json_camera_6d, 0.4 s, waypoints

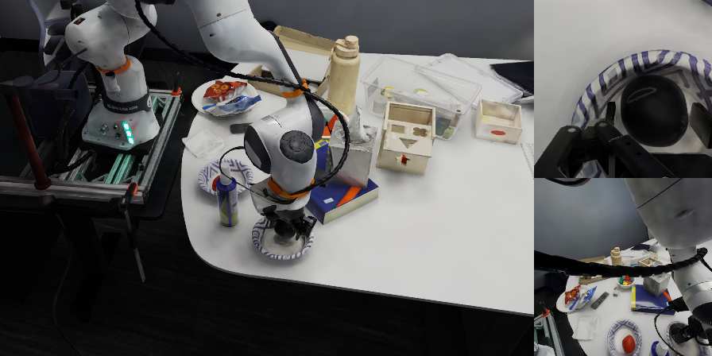R 46 130 1226, -4 56 83, 88 42 -24, 69. Camera 969, 0 -73 -69
{"arm": {"position": [0.046, 0.130, 1.226], "rotation": [0.479, -0.719, 0.504, 0.877, 0.415, -0.241], "gripper": 0.069}}

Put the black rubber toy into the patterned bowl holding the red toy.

{"arm": {"position": [0.046, 0.129, 1.227], "rotation": [0.478, -0.720, 0.504, 0.878, 0.415, -0.240], "gripper": 0.029}}
